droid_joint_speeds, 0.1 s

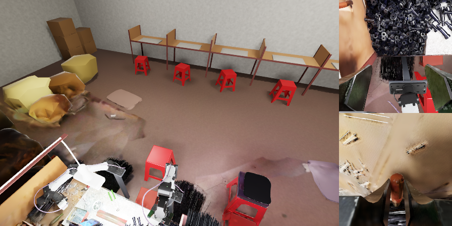R joints -30 146 127 -75 -6 -109, 413 -562 -9, -2 12 -99, 98 -18 -4, 20. L joints 10 85 111 -86 5 11, 278 351 310, 51 1 -86, -3 -100 -3, 87. Camera 534 513 1500, -69 -28 -67, -38 93 0

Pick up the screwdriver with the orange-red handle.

[-0.08, -0.10, -0.20, 0.13, -0.01, 0.39, 1.00, 0.00, 0.00, 0.00, 0.00, 0.00, 0.00, 0.00]
